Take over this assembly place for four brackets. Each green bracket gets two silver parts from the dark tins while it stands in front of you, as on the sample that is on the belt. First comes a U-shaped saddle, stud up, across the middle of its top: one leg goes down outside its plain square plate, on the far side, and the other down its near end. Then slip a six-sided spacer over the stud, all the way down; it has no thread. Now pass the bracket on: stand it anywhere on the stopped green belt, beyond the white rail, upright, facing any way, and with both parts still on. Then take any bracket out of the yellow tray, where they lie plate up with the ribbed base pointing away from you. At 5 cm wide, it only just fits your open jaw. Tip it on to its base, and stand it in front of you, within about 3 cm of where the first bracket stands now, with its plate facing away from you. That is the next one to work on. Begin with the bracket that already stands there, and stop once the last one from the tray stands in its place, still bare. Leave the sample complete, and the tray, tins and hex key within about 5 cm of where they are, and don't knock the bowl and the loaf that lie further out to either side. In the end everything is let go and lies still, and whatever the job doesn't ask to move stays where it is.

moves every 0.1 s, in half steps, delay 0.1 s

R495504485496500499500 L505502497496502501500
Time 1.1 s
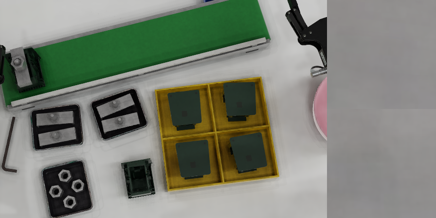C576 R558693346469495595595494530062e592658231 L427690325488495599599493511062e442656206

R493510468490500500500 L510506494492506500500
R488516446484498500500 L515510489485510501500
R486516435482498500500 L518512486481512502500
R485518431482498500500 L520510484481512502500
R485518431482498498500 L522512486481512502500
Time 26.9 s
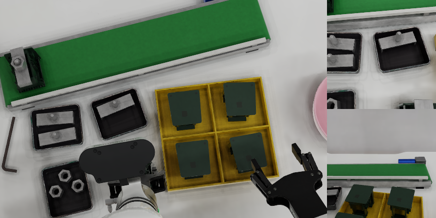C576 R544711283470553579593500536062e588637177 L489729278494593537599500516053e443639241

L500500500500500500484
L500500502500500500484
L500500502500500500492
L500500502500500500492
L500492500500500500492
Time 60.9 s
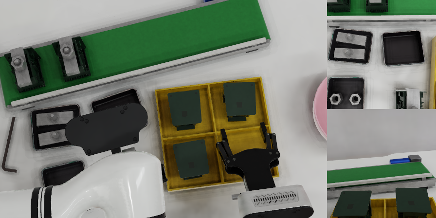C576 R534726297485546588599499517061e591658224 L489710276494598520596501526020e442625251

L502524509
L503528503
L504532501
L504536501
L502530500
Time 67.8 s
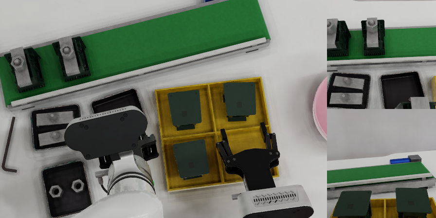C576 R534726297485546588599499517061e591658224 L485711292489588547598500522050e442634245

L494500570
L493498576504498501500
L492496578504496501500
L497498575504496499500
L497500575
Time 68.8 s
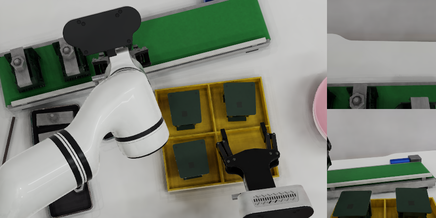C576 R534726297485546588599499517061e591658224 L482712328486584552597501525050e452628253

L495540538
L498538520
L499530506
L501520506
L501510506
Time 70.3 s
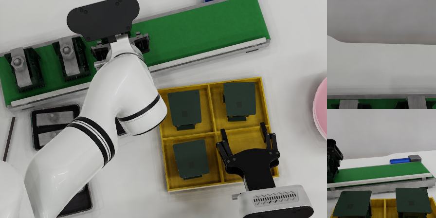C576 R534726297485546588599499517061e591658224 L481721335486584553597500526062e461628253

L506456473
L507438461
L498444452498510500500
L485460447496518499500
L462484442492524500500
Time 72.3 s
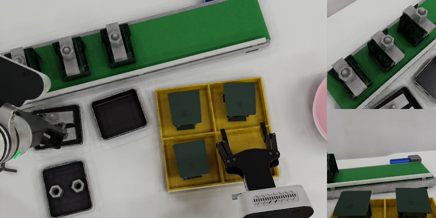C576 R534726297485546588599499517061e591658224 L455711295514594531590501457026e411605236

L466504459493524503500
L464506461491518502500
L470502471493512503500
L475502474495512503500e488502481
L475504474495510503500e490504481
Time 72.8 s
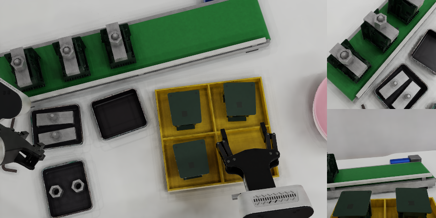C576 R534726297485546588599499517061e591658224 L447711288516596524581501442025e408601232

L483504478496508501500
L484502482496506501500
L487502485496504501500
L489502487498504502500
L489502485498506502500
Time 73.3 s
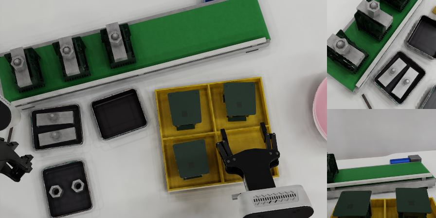C576 R534726297485546588599499517061e591658224 L444712284516596521577501436025e406602229

L489502483496506501500
L491502486496504501500
L492502492
L495502495
L497500495
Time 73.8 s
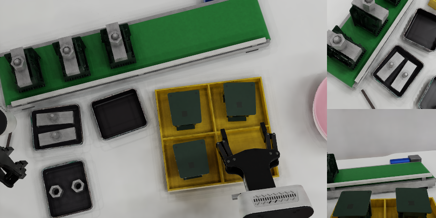C576 R534726297485546588599499517061e591658224 L442712282516597519574501433025e406601228

L499500496
L499500496
L501502494
L501502496
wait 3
R498504508500504500500
R499506514500508502500
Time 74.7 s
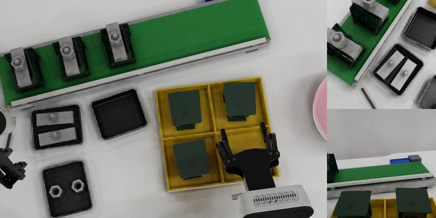C576 R534726297486546588599499516061e590658224 L442712281516597518574500433025e406601228

R498510528502512502500
R498512536502514500500e452508487
R497512538500512500500e455506492
R500516535498510500500
R501512533500506500500
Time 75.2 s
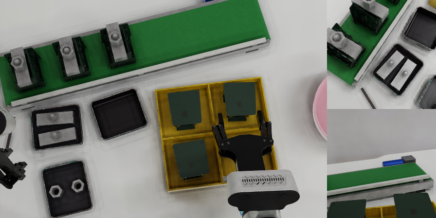C576 R534729304494546589600500507061e582660224 L442712281516597518574500433025e406601228

R495504530
R496502520
R497502512
R499502506500500500494
R498502502500500500494e495500511
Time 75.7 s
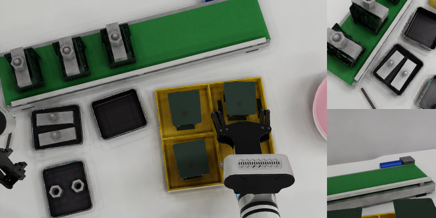C576 R534730310495545589600500505061e579660231 L442712281516597518574500433025e406601228

R498500500500500500488
R498498500500500498488
R500498500500500500488
R498498502500500500488
R500500502500500500494
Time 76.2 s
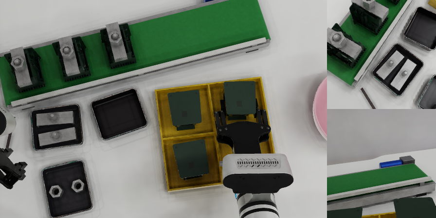C576 R533730310496545589600500505050e579660233 L442712281516597518574500433025e406601228

R500500500500500500494
R500492500500498500494
R502482500502494500504
R504466501504488501500
R506456499504482499500e569490487
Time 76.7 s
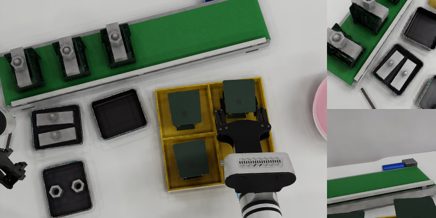C576 R533728310492545589600500508050e582659233 L442712281516597518574500433025e406601228

R504462499502484500500e560490481
R508474500502490502500
R504488501502494500500
hold
hold
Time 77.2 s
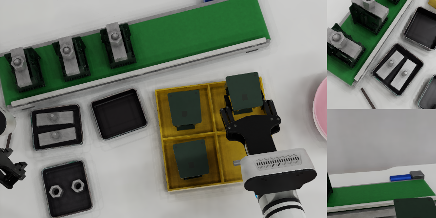C576 R534721310484542589598500518050e594657232 L442712281516597518574500433025e406601228

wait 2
R502496502496496499508
R503490505492492498500
R508476512486484499500
R509466514480476498500e581460524
R492454506477480495500e559464530
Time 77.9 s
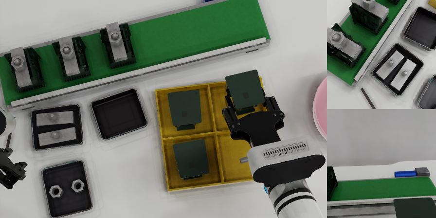C576 R535719311477550583596499528050e600654235 L442712281516597518574500433025e406601228

R471448491472486496500
R446450475474492496500
R443454471479498495500
R437460463479500495500
R436468465479500495500
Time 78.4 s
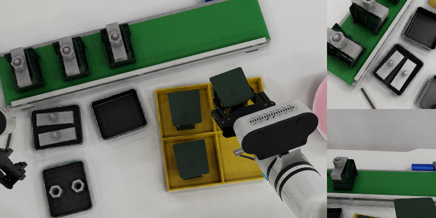C576 R527709306474569568593499536050e602650246 L442712281516597518574500433025e406601228

R435476463479502495500
R433482460479502495500
R431488460479502493500
R433494460479504493500
R434496458479504493500
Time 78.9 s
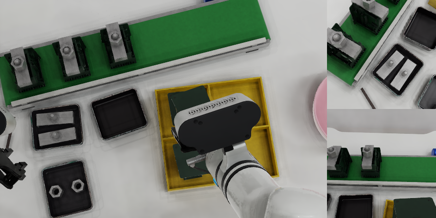C576 R511705297480582554594500535050e580653254 L442712281516597518574500433025e406601228

R461498475488502497500e443480532
R461504473486502497500e449474536
R456512469482502490500
R438512457477504493500
R444520457476504490500
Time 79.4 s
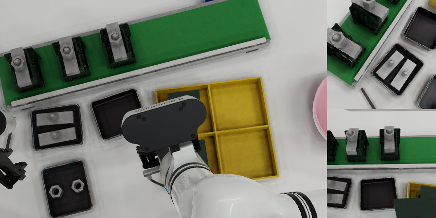C576 R499706288486590541595501531050e561648260 L442712281516597518574500433025e406601228

R446528457474504490500e431436542
R457526466479504493500
R478536472475506492500
R491556465467508491500
R503564468467508491500
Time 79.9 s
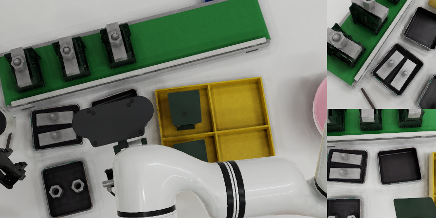C576 R489714278494598519596500527050e548637266 L442712281516597518574500433025e406601228

R512562474471508493500
R510552484480506496500
R504544493490504498500e485484505
R497532503
R498522516
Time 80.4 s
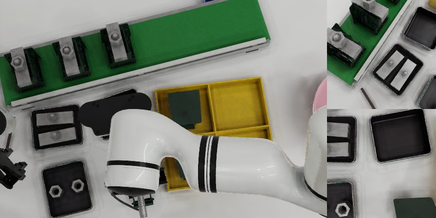C576 R490728273499600501597501522050e544633267 L442712281516597518574500433025e406601228

R498514516
R497512514
R498508510
R498506508
R498502502500500500514
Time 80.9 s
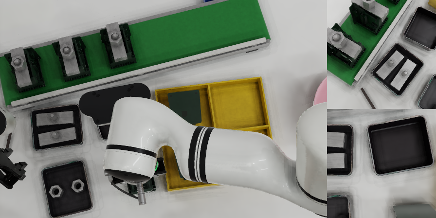C576 R490731278499600502598501522050e541631267 L442712281516597518574500433025e406601228

R498502500500500500512
R498500498500500500509
R499500496
R499500496
hold
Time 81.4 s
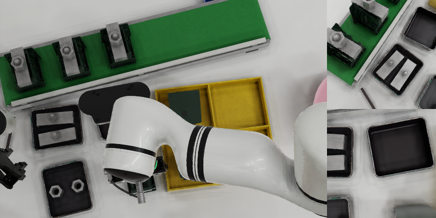C576 R490731278499600502598501522061e541630268 L442712281516597518574500433025e406601228

hold
R501486496
R501472494502498500500
R511450496506498501500e522468538
R521436499508498502500e532458548
R518452502506496499500
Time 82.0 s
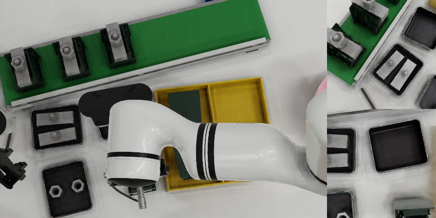C576 R491724276498600504598501521061e545627272 L442712281516597518574500433025e406601228

R533470509508494502500
R554476516510494502500
R566476523512494501500
R565480521510494502500
R567482521509494504500
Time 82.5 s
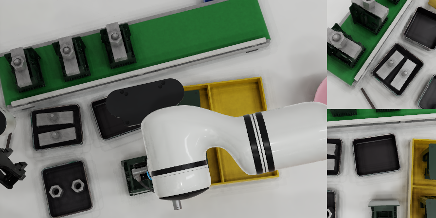C576 R502716280497599512597500526061e556623280 L442712281516597518574500433025e406601228

R572484525512496503500
R550490515508496502500
R550490515508496502500
R557486521509496504500
R570484524510496502500
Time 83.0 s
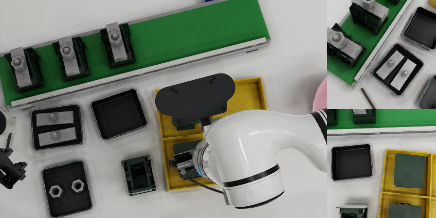C576 R516712285494598520595500530061e572620284 L442712281516597518574500433025e406601228

R548490515506496501500
R548490515507496504500 L501504504500504502500
R554486516509496504500 L502506509498506502500
R560488518508498502500 L500508508497506503500
R544490512505496503500 L501506506
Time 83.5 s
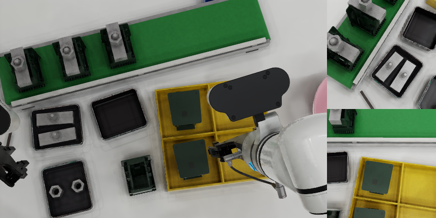C576 R530709289491596527594500533061e587617284 L442713282516597517572500431025e407602230

R535492510 L504514511495510505500
R525496506504498501500 L503518515494514507500
R517496506 L506516518495510505500
R516498504 L503514513495508503500
R513496505502500500500 L502512511495508503500
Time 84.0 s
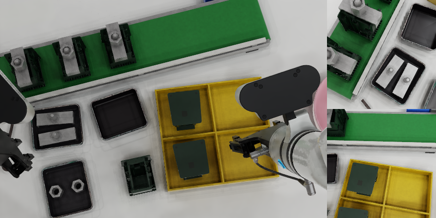C576 R537707292489595530593500536061e596615283 L444716286513598513566501425025e411605235

R509498504 L501506506
R504500501 L503506507497504503500
L501508506497506503500
L502510509497508503500
L499508506
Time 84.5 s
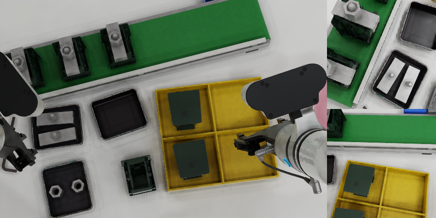C576 R539707292489595530593500536061e598614282 L444718288512599510561501421025e414607239

L502504502
hold
hold
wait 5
L507506506
L514512509
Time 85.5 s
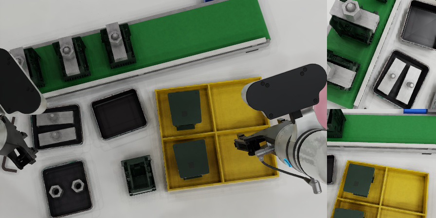C576 R539707292489595531593500536061e598614282 L444719289511599509560500420025e416609241

L528524521
L536536531
L535540528
L526538522
L513534515
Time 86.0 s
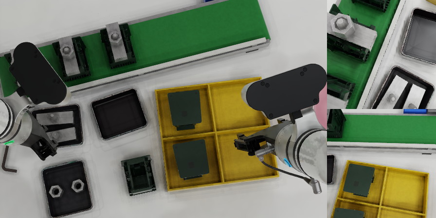C576 R539707292489595530593500536061e598614282 L452726293511599508560500420025e423615246

L506532512
L501524506
L501516504
L501506504502500500476
L501502504502500500476
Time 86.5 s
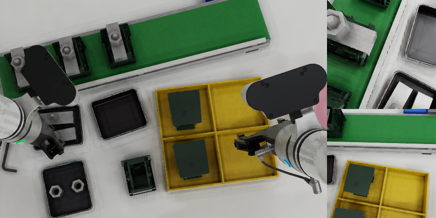C576 R539707292489595530593500536061e598614282 L453732294511599508560500420019e428620247

L501500504502502500487
L501500506502502498492
L501500506502500498492
L501500504502498500492
L502488502
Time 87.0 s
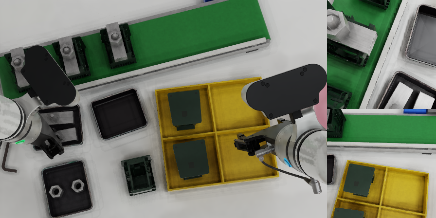C576 R539707292489595530593500536061e598614282 L453733295511599509560500420009e428619247

L502476500
L505462497500492500492
L511454488498482500492
L520458482500474500492
L525464479500468500492e481478494
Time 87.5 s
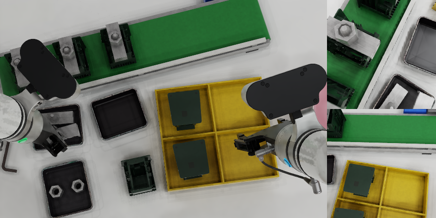C576 R539707292489595530593500536061e598614282 L455725294510599510569500428009e424614247

L532470476500466500492e487486495
L530470474500464500492
L533478473500466500492
L535484471500466502492
L538490468498464502492
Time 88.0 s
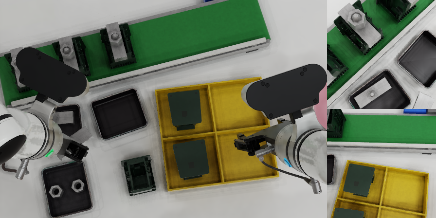C576 R539707292489595530593500536061e598614282 L463718289507599513590500456009e422610246

L540492468500466500492
L538494468500464500492e515522505
L541494466500466502492e519526506
L542494467498464500492
L542494469498464500492
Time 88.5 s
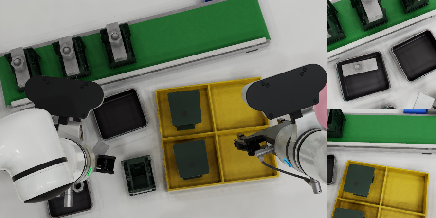C576 R539707292489595530593500536061e598614282 L473716281502599514600500491009e427613249

L539494472500464502492
L542494470500464502492
L542492470500464500492
L542492470500464500492
L539492472500464500492
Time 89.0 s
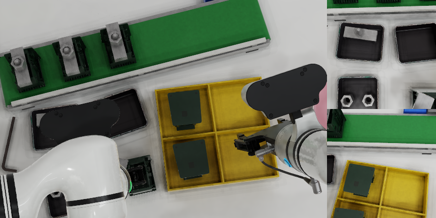C576 R539707292489595530593500536061e598614282 L483715273497599513596499527009e435618252

L534494475500468500492
L524496483502478502492
L520496486502484502492
L517496487500484500492
L512496491500484500492
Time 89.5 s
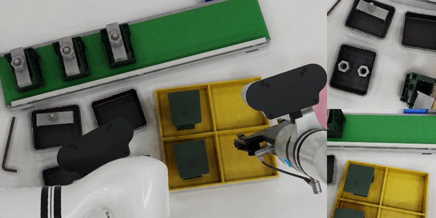C576 R539707292489595530593500536061e598614282 L491714268494599512587499549009e444623253

L510496492500486502492
L510498494500488502492
L505498497500494500492
L505498495500494500492
L508498494502490500492
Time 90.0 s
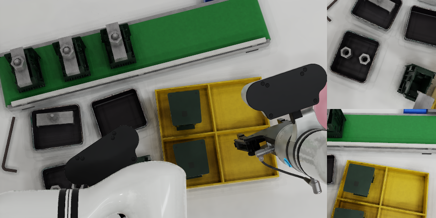C576 R539707292489595530593500536061e598614282 L493714266493599511582499557009e447624254

L508498494500490502492
hold
hold
hold
hold
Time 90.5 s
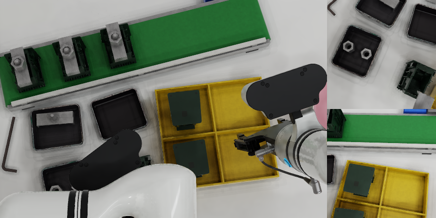C576 R539707292489595530593500536061e598614282 L495713265492599511579500561009e449625254

hold
hold
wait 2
L495500513
L492502525
L487504548
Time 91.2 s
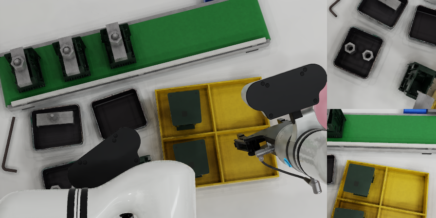C576 R539707292489595530593500536061e598614282 L494713266491599511579501561009e449625254

L484506562
L486510554
L492514533
L499518512
L502522502
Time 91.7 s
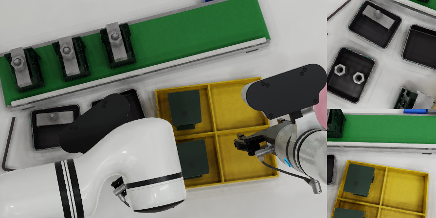C576 R539707292489595530593500536061e598614282 L490716277491599511579501562009e448623254

L504524501
L503524503
L502518502
L502514502
L503508503502500498524
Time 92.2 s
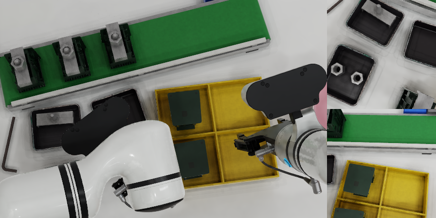C576 R539707292489595530593500536061e598614282 L490720277491599510579501562009e448626253

L504504501502500498524
L504502501500502498520
L504500501500502498505
hold
hold
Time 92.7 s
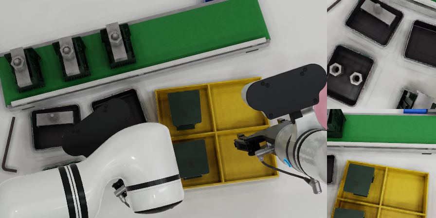C576 R539707292489595530593500536061e598614282 L490721277491599511579500562032e448626253

hold
L502488498
L503474497
L499456494500496502500
L494448490500490502500
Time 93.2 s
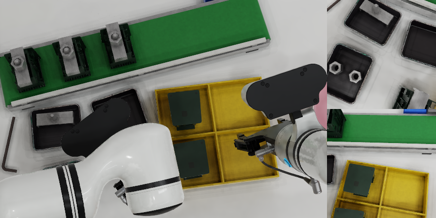C576 R539707292489595530593500536061e598614282 L491718277492599511578499562032e447625253

L481466492502478502500
L467490492502468502500
L458504495502464502500
L456508496502462502500
L456508496501462504500
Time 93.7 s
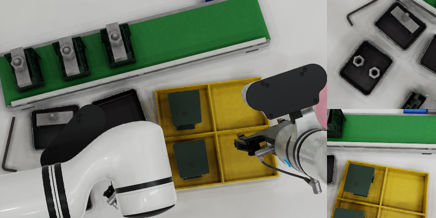C576 R539707292489595530593500536061e598614282 L485713275489599510560499580032e444624253

L456508494501460504500
L456510496501460504500
L454510496499460504500
L454510496499460504500
L454510496499460504500
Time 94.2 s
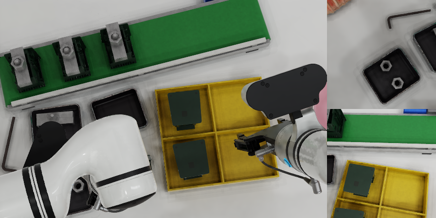C576 R539707292489595530593500536061e598614282 L475716274484598506529499596032e441627250

L456510496499462504500
L458508497501464504500
L468504497500474502500
L474504496500480502500
L479504495500482502500
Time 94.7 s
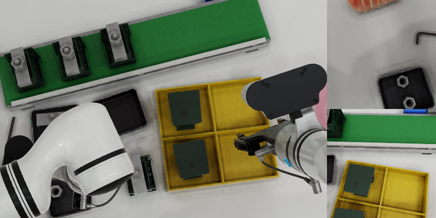C576 R539707292489595530593500536061e598614282 L467718273481598501500499600032e437628247

L479504495499484504500
L478502497499484504500
L482502498500486502500
L484502498500488502500
L482502498500486502500
